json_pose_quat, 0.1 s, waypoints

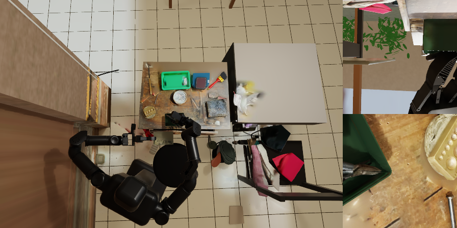R 605 -6 50, 1 56 -83, 100 -2 0, 30. L 392 54 58, 46 -89 0, 0 0 100, 4. Camera 393 -97 1499, 16 8 -98, 44 -90 0
{"right": {"position": [0.605, -0.006, 0.050], "rotation": [0.205, -0.684, -0.668, -0.208], "gripper": 0.030}, "left": {"position": [0.392, 0.054, 0.058], "rotation": [0.685, 0.688, 0.169, 0.169], "gripper": 0.004}}

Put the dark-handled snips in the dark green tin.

{"right": {"position": [0.605, -0.006, 0.040], "rotation": [0.219, -0.676, -0.668, -0.223], "gripper": 0.000}, "left": {"rotation": [0.686, 0.688, 0.170, 0.168], "gripper": 0.000}}
